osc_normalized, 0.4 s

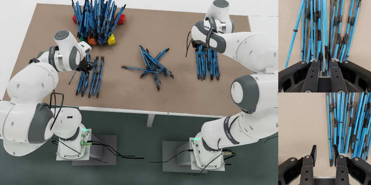R 514 -325 123, 0 0 -100, -1 -100 0, 34. L 343 348 67, -1 -8 -100, 10 -99 8, 13. Camera -188 -4 1097, 38 2 -93, 7 -100 0

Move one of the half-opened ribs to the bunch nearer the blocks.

[0.000, 0.000, 0.000, 0.000, 0.000, 0.000, 0.22, 0.002, -0.005, -0.144, 0.000, 0.000, 0.000, 1.00]
